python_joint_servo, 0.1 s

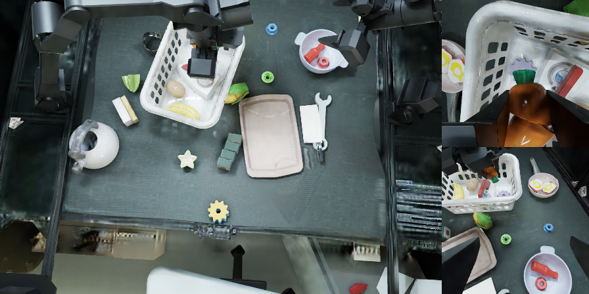R joints -20 59 70 -56 -1 -1, 100 -197 278, 25 66 -71, 94 -35 1, 86. L joints 10 117 108 -74 -12 16, 114 56 140, 22 -8 -97, -97 7 -23, 29. Camera -294 13 896, 20 1 -98, 3 -100 0
right.servo_j([-0.357, 1.023, 1.215, -0.979, -0.010, -0.015])
right.gripper.move(0.086)
left.servo_j([0.179, 2.045, 1.892, -1.300, -0.208, 0.278])
left.gripper.move(0.029)

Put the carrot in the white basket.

left.servo_j([0.187, 2.061, 1.862, -1.272, -0.208, 0.285])
left.gripper.move(0.024)
